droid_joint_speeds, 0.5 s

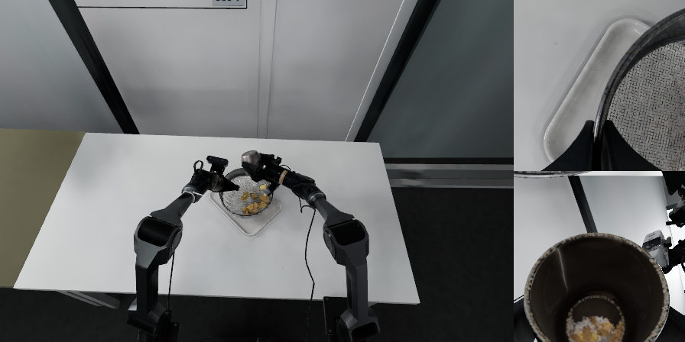R joints 20 126 -89 -61 -45 -111, 515 27 202, 54 84 -9, -77 53 36, 74. L joints -17 119 -87 -2 34 -4, 481 140 81, 43 -13 -89, -22 -97 3, 6. Camera -93 0 1058, 55 1 -83, 3 -100 2

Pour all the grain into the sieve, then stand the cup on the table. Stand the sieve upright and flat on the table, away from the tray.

[-0.02, 0.03, -0.03, -0.05, -0.06, 2.04, 0.66, 0.00, 0.00, 0.00, 0.00, 0.00, 0.00, 1.00]
